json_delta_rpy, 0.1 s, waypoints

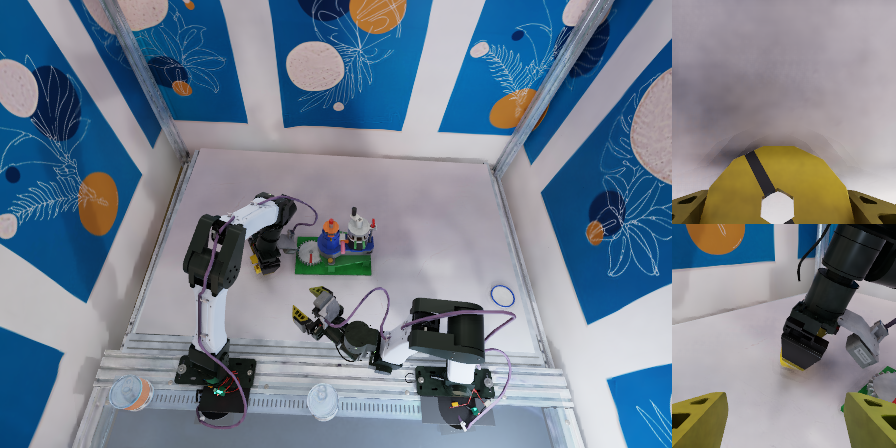R 152 87 136, 63 78 -2, 78 -63 0, 55. L 312 239 32, -17 30 -94, -87 -50 0, 57. Camera -165 18 991, 55 0 -84, 4 -100 3

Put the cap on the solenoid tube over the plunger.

{"right": {"position": {"x": 4.7, "y": -8.2, "z": 7.3}, "rotation": {"roll": -0.2, "pitch": 0.0, "yaw": 0.2}}, "left": {"position": {"x": -4.7, "y": -0.8, "z": 13.0}, "grip": 0.49}}
